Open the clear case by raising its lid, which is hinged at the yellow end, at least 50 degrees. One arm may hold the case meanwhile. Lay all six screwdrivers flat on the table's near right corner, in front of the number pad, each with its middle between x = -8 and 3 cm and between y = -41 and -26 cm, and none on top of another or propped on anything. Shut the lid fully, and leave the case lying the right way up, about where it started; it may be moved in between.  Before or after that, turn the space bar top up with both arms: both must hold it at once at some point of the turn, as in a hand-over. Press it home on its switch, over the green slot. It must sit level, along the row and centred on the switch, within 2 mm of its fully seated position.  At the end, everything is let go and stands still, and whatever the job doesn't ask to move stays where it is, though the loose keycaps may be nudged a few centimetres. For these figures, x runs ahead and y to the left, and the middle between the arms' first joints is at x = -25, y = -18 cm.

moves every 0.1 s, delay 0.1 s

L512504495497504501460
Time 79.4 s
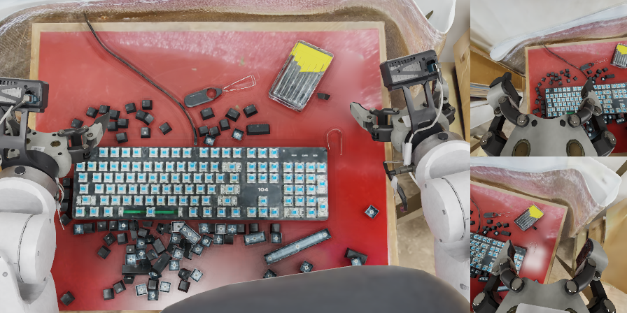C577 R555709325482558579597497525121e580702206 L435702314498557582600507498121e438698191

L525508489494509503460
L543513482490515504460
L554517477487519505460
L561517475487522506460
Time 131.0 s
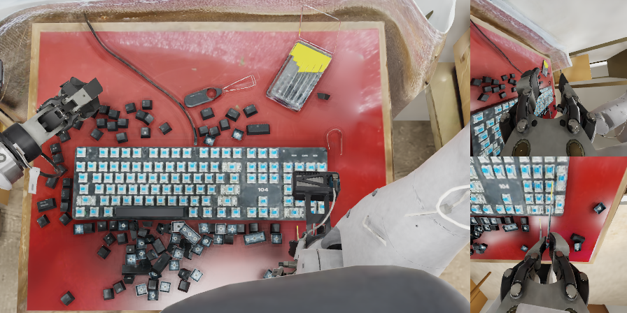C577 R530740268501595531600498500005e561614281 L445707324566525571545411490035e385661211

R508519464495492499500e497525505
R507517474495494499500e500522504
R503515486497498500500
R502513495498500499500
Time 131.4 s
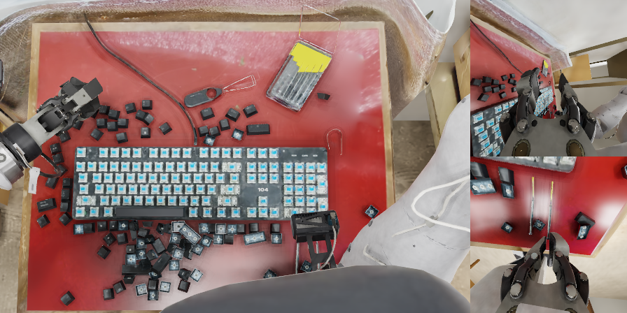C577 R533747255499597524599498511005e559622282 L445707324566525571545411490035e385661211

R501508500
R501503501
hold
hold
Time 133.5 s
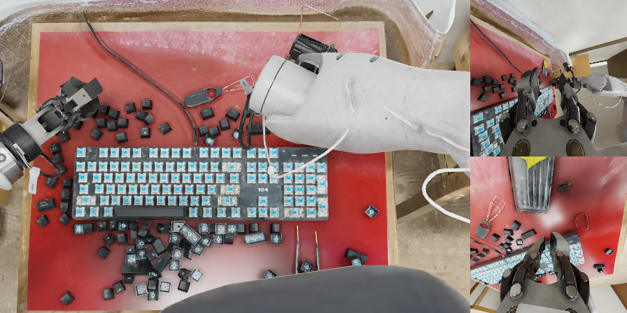C577 R521739323512598517590497456008e562623282 L445707324566525571545411490035e385661211

R493518532498506502500
R496515523499504501500
R498508512
R499503504
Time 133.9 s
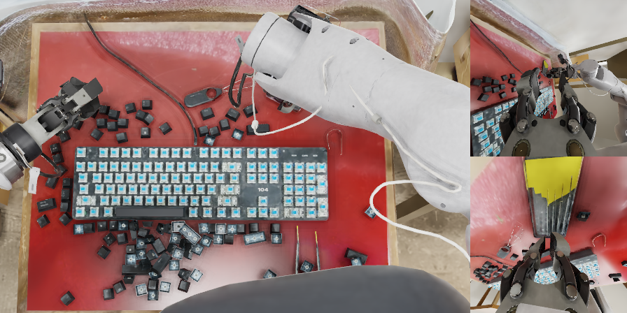C577 R518745335511598514586498449008e555634282 L445707324566525571545411490035e385661211

hold
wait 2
R501502500
R501504500
R501505500
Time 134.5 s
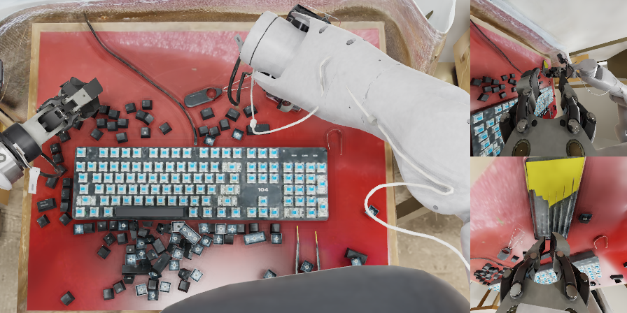C577 R518746336511598514586498449008e554636282 L445707324566525571545411490035e385661211

R500504500
R500504500e490500498
R500505500e489499498
R501502502
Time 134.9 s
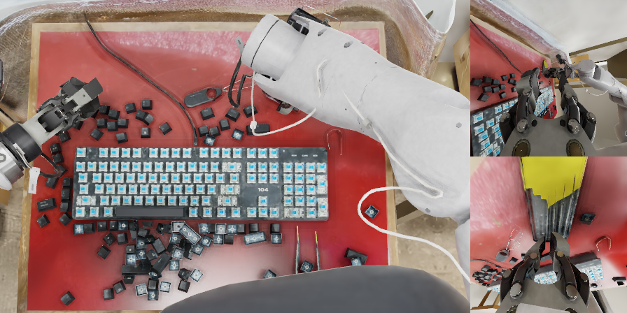C577 R518747336510598514586498448008e552636282 L445707324566525571545411490035e385661211

hold
hold
hold
R500501499499500500495
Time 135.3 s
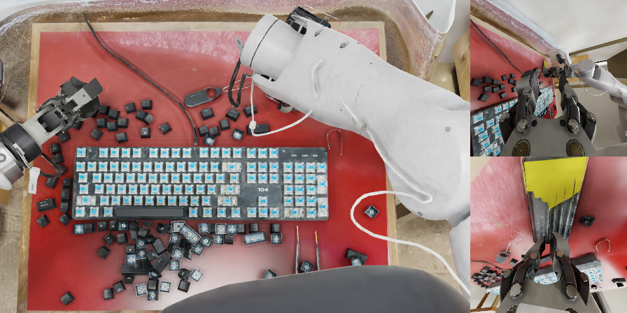C577 R518748336511598515586498449008e551636281 L445707324566525571545411490035e385661211

R500501499499500500495
R499500499500500500495
hold
hold
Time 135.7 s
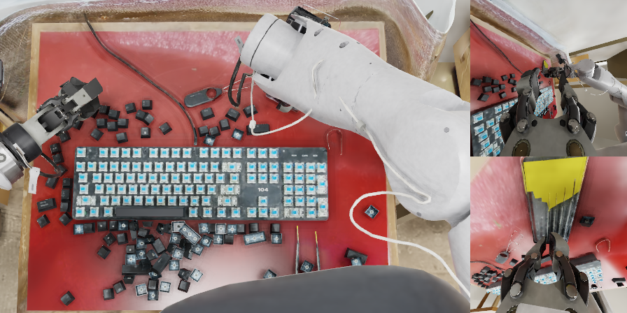C577 R518748336511598514586498448005e551636281 L445707324566525571545411490035e385661211

R500500499499500500506e495498499
Re495498499
hold
hold
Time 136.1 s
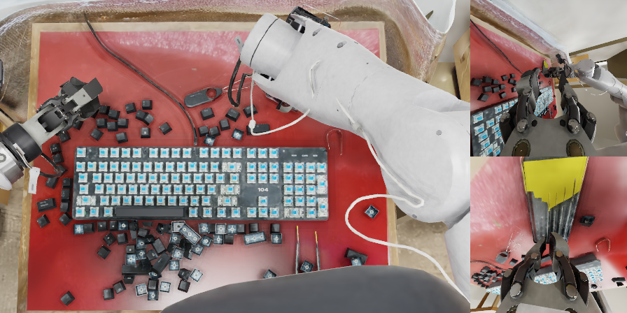C577 R518748336511598514586498449005e550636281 L445707324566525571545411490035e385661211

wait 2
R501496501
R501492502
R502485500501500500500
R503480497503499499500
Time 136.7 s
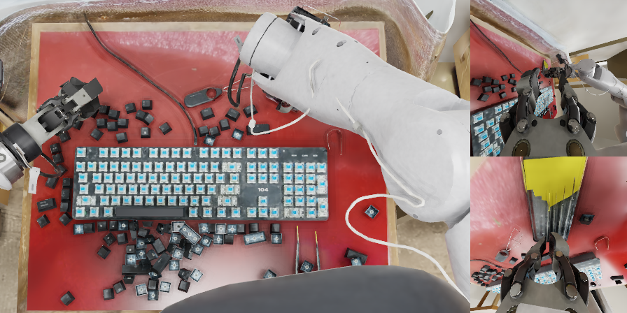C577 R518746335511598513586497449005e550633281 L445707324566525571545411490035e385661211

R506478479507495496500
R508479462511492494500
R511486438507487496500
R515490428503483498500
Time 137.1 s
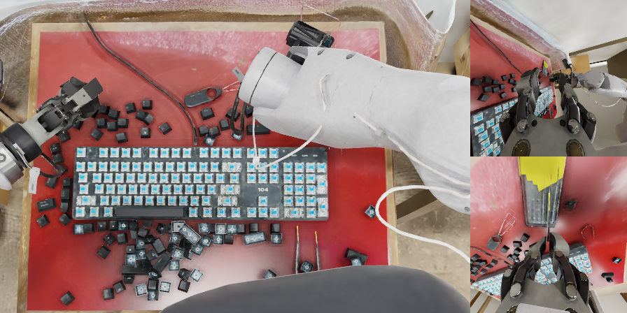C577 R520740324514596526590498456005e554620281 L445707324566525571545411490035e385661211

R518494423501482499500
R519496424501482499500
R519497423500482499500e519492499
R518498423499481499500e517500501
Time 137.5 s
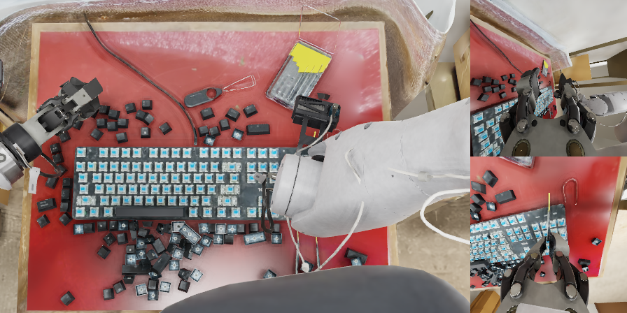C577 R529738291508594533599497484005e560610280 L445707324566525571545411490035e385661211

R514503430497484501500
R514508437496485500500
R513514448495487499500
R511519452494489499500
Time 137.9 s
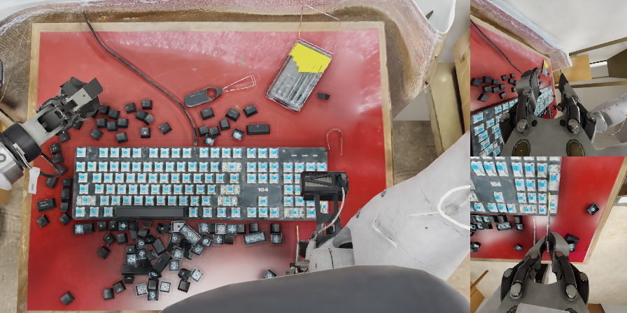C577 R534740268501595530600498503005e562612280 L445707324566525571545411490035e385661211

R508518466495492499500e498525505
R506516476496494499500e501521504
R503514489497498500500
R501513496
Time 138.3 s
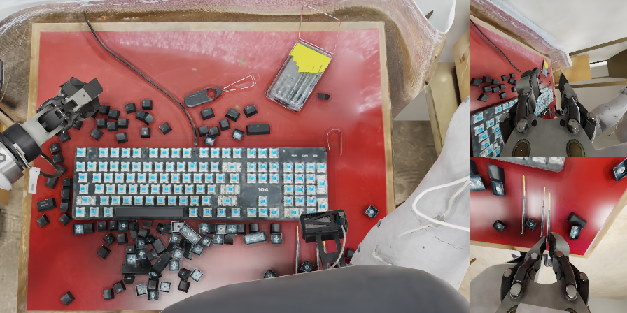C577 R537747255499597523599497514005e560620282 L445707324566525571545411490035e385661211

R499507502
R499503502
R499500503
R499500503
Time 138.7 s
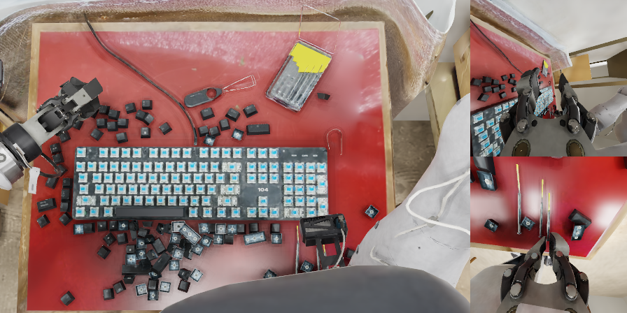C577 R537749254499597522599497514005e560623282 L445707324566525571545411490035e385661211

R499500503
R499500503
R500500503
R500500502
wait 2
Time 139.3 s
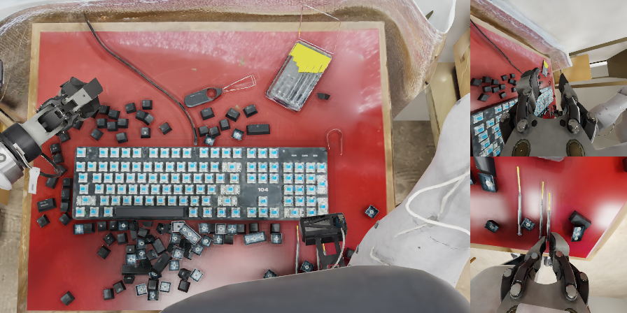C577 R537749255499597523599498514005e560623282 L445707324566525571545411490035e385661211

hold
R500499500500500500514
R500499500500500500505
R500493500
R500487501
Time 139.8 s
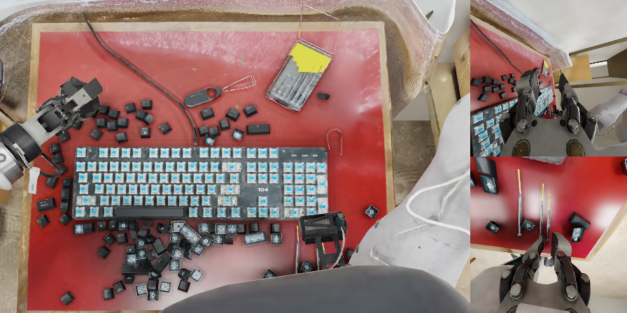C577 R537749255499597523599498514012e560622282 L445707324566525571545411490035e385661211

R496481515500504500500
R494479529501508500500
R488479554502514501500
R486480569502517501500
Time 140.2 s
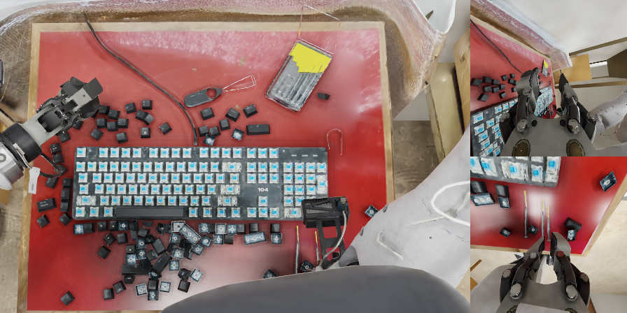C577 R536742262502598522600497506010e563615281 L445707324566525571545411490035e385661211

R483487584503520501500e521492497
R483494585502521501500e515508502
R482499585501522502500
R482500583500521501500
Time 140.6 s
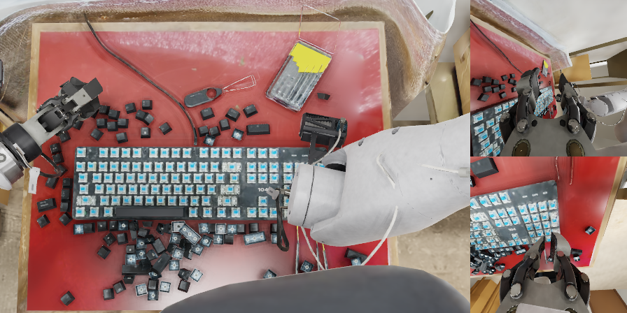C577 R529738293508597522598497479010e569612281 L445707324566525571545411490035e385661211

R484502576500518501500
R484504568500516501500e481530505
R488513554498512501500
R488520545497509503500
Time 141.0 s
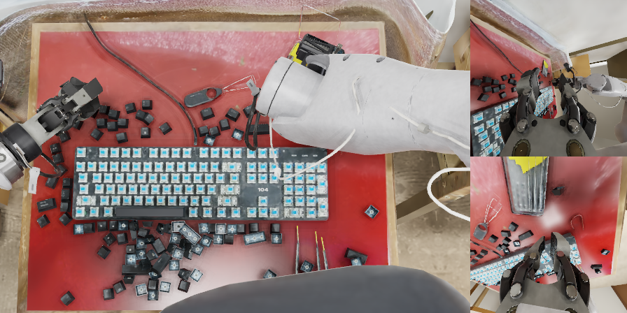C577 R523739323512598518589497455010e563621282 L445707324566525571545411490035e385661211

R493519530497506502500
R496515521499504501500
R497509509
R499504502e491503499
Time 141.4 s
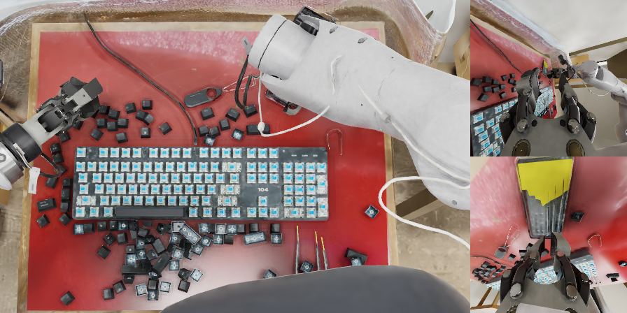C577 R520745335510598514586498448010e556632282 L445707324566525571545411490035e385661211

R500502499e493499499
hold
hold
hold
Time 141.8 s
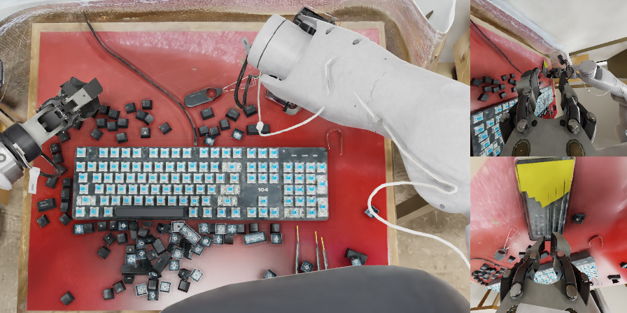C577 R520746335511598514586498448010e554633282 L445707324566525571545411490035e385661211

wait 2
R499500500
R498501500
R498502499
R499503499e491500498
R500504499e490500498
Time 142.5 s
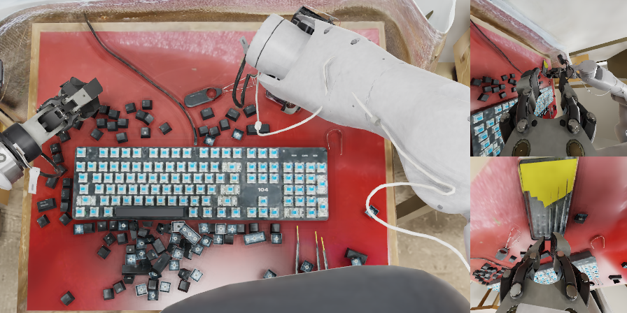C577 R519746335510599514585498448010e554633282 L445707324566525571545411490035e385661211

R501503501
R501504501
R500506499
R500505498
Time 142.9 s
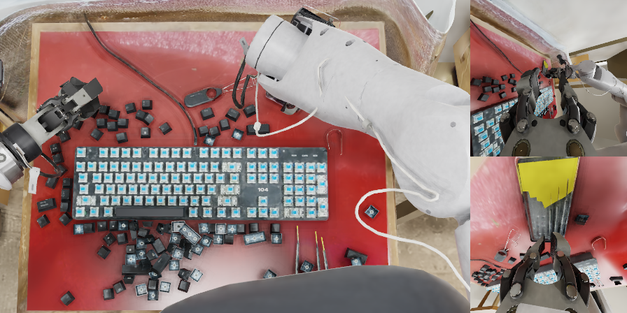C577 R519747335511598514585499448010e552633282 L445707324566525571545411490035e385661211

R500504497
R500504497
R500504497
R500504496
R500504496
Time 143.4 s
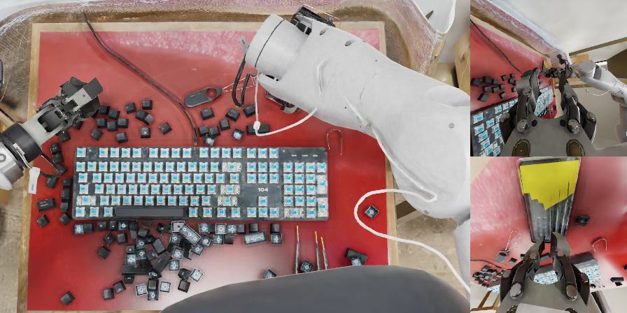C577 R519747336511598515585499448010e551634282 L445707324566525571545411490035e385661211

R500504496
R500504496
R500502498
R500500500
R500499500
R500499501
R500497501e493497499
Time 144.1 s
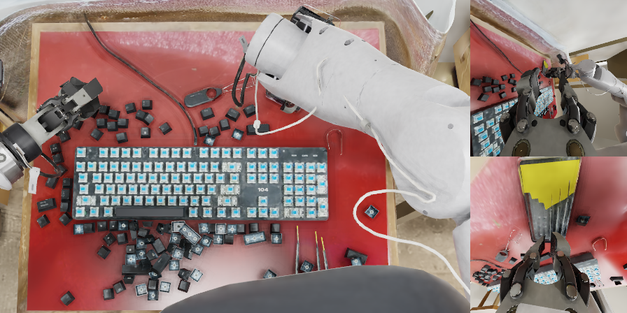C577 R519747336510598514585498448010e551634281 L445707324566525571545411490035e385661211

R500495502e493495498
R501496499
R501499494
R502501492
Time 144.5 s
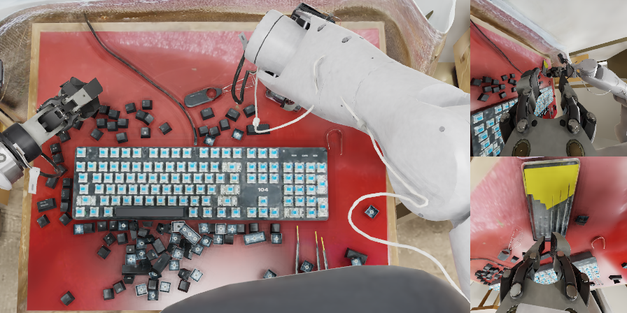C577 R519745336511598514586498448010e550632281 L445707324566525571545411490035e385661211

R501501496
hold
hold
hold
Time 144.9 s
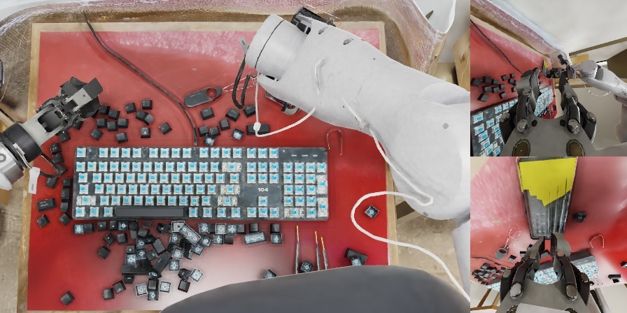C577 R519745335511598514586498448010e550631281 L445707324566525571545411490035e385661211

R500502500
R499504501499501500500
R499505500
R500505500
R500505500
R500505501
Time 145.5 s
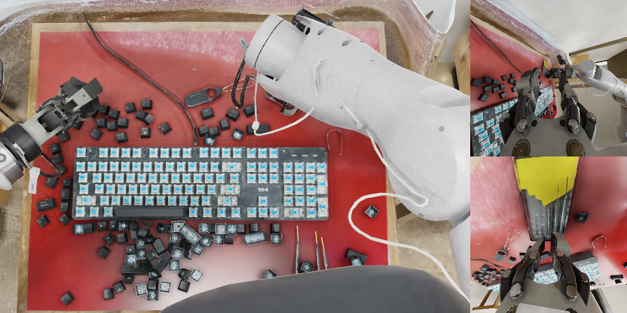C577 R519747335511599513585498447010e550633281 L445707324566525571545411490035e385661211

R500503500
hold
Re495500499
Re495500499
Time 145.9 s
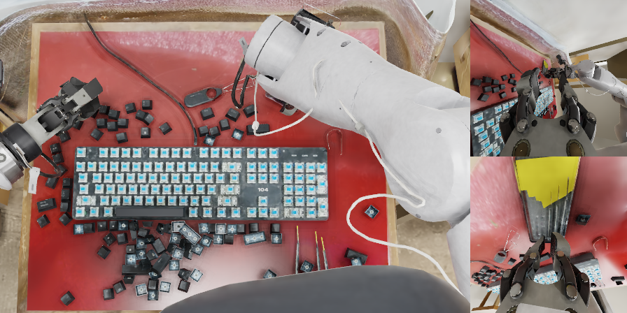C577 R519748335511599513585498447010e550634281 L445707324566525571545411490035e385661211

hold
hold
hold
R500501499500500500495
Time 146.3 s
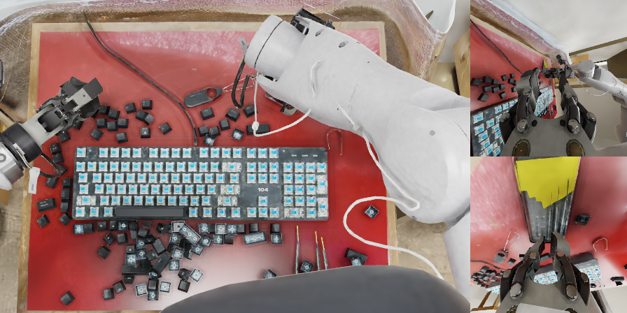C577 R519748335511598513585498448010e549633281 L445707324566525571545411490035e385661211

R500501499500500500495
R500501499500499500495
R500500499500499500495
hold
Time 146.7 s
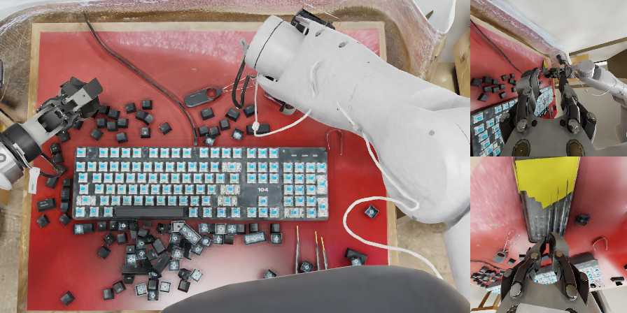C577 R519748335511598514585498448005e549633281 L445707324566525571545411490035e385661211

hold
R500500500500500500506
hold
R500496501
R501492502
R502485500501500499500
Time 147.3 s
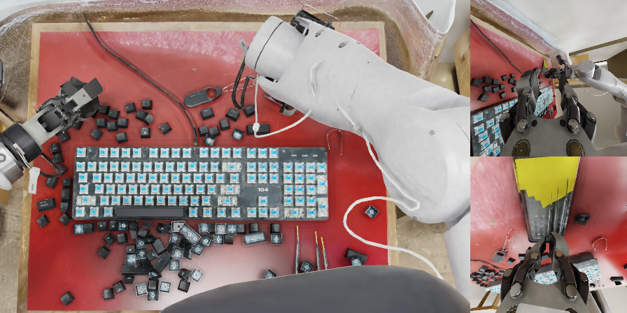C577 R519747334511599513586498448005e549632281 L445707324566525571545411490035e385661211

R502480498502499498500
R506479480506495495500
R509479463510492493500
R512485440506487495500
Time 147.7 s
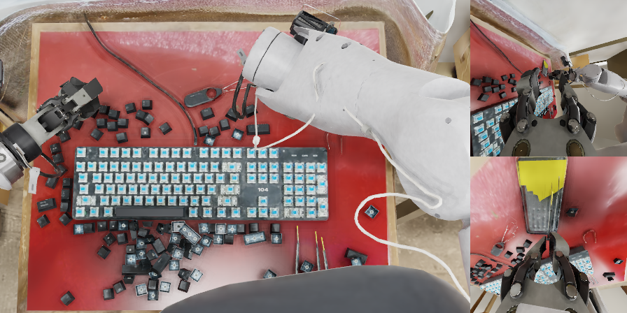C577 R521741329515597521588496452005e550622280 L445707324566525571545411490035e385661211

R516490430503482497500
R520494425501481497500e521473496
R519495425500481498500e522483498
R516497424499481500500
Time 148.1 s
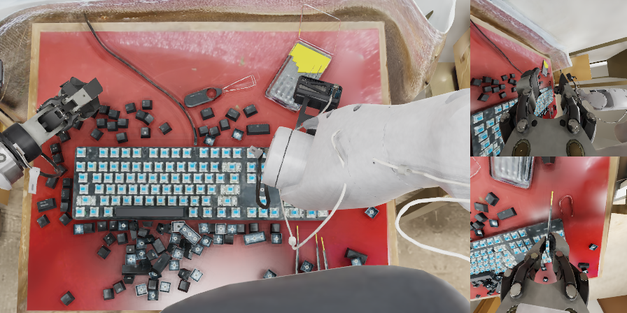C577 R529738298513594530597494478005e554608278 L445707324566525571545411490035e385661211

R518497424499481499500
R518502432498483498500
R515507440497484498500e499514505
R512514450495486499500e500523508
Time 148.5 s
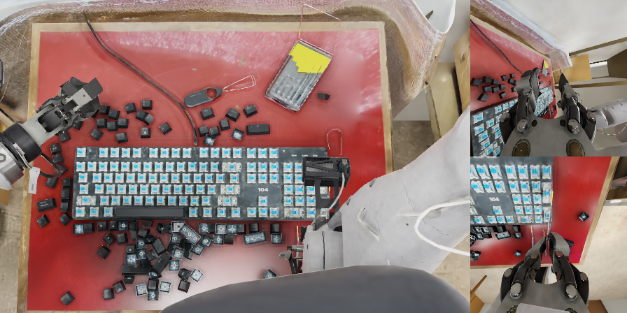C577 R536739271506595532600492504005e555608278 L445707324566525571545411490035e385661211

R512520452493489500500
R509519468495493500500
R506516476495495499500
R502513490497498499500
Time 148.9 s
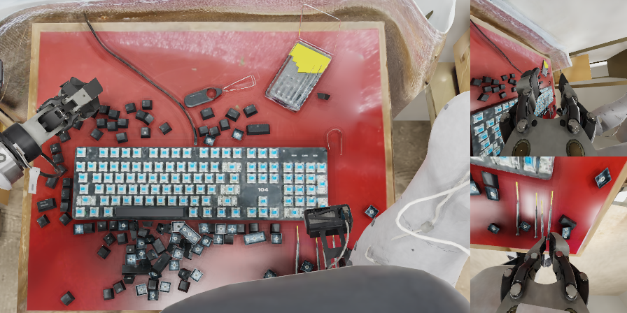C577 R540745257504597525599492515005e554616280 L445707324566525571545411490035e385661211

R500513497
R499508501
R499503502
R498501503
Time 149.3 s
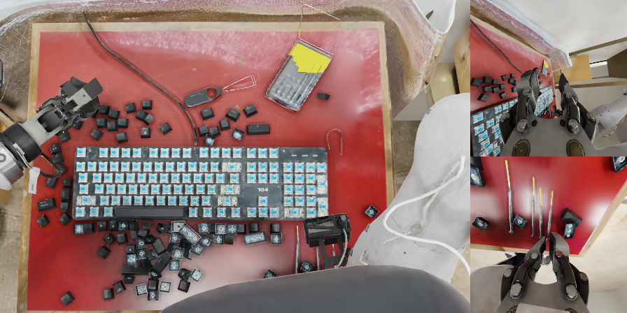C577 R540749254504597522598492516005e553620281 L445707324566525571545411490035e385661211

R498500504
R498500504
R498500504
R499500503
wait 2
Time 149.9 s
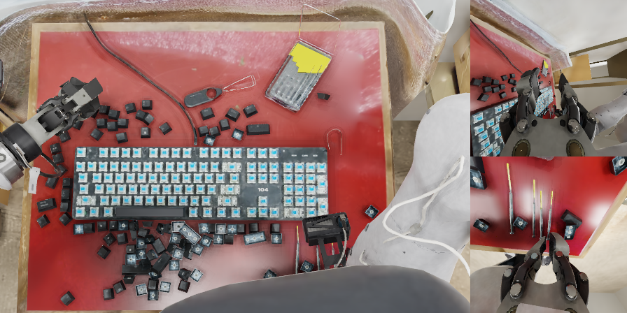C577 R540749255504597523598492516005e553620281 L445707324566525571545411490035e385661211

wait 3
R500500500500500500514
R500499500
R500493501
R500487501500500501492
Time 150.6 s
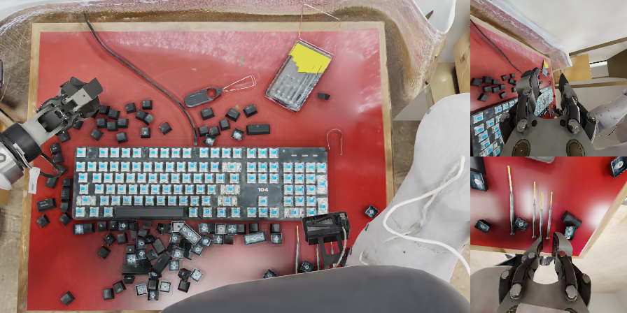C577 R540748256504597523598492516017e553619281 L445707324566525571545411490035e385661211

R497482514500504502491
R494480528500508503495
R489480553502513504500
R486481568503517504500
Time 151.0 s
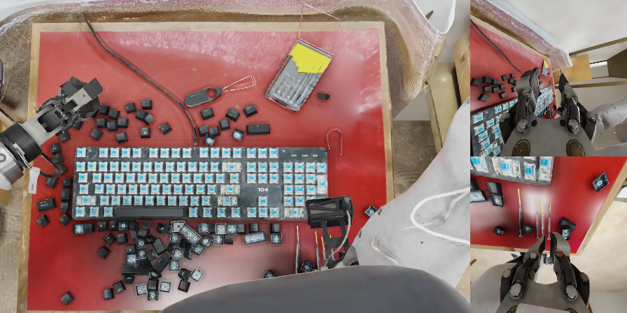C577 R538742262503598522599495509009e558611280 L445707324566525571545411490035e385661211

R483487581503521503500e527491498
R482494583501522501500e519507503
R480499584501523502500
R480500582501523501500
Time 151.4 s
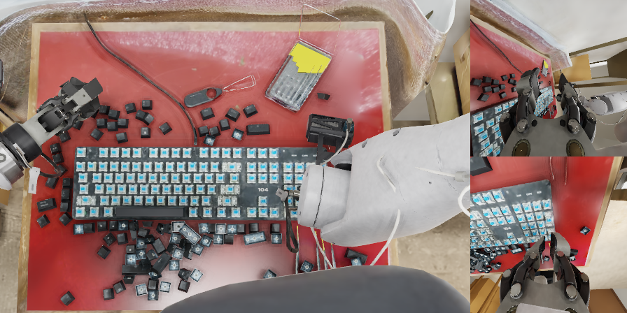C577 R532738293507597521598497480009e566608279 L445707324566525571545411490035e385661211

R483503574500520501500
R483505566500516501500e488533507
R488513553498512501500e487538506
R488520543497509503500
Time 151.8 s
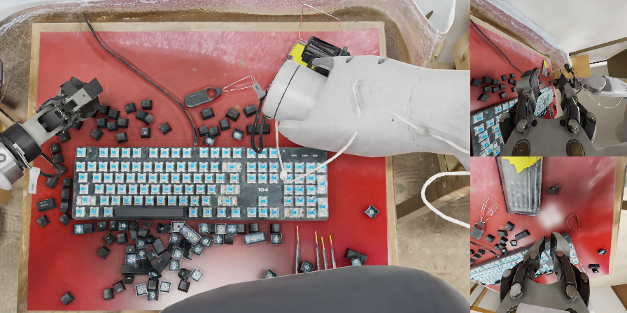C577 R525739321512598518589497455009e562618282 L445707324566525571545411490035e385661211

R492520529497506502500
R495516521498504501500
R497509509
R499504502
